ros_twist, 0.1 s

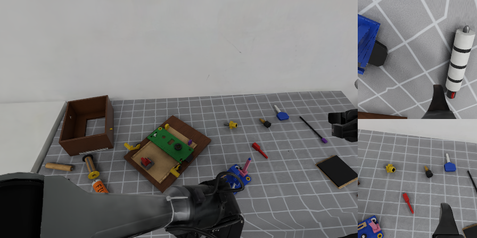R 268 -278 298, 77 3 -64, 10 -99 7, 36. L 135 34 61, 8 23 -97, -87 49 4, 39. Camera 11 38 597, 66 2 -75, 0 -100 -3

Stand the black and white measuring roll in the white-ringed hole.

right_twist: {linear: {x: 0.000, y: 0.000, z: 0.000}, angular: {x: 0.00, y: 0.00, z: 0.00}}
right_gripper: {position: 0.036}
left_twist: {linear: {x: 0.000, y: -0.004, z: 0.003}, angular: {x: 0.00, y: 0.00, z: 0.00}}
left_gripper: {position: 0.038}
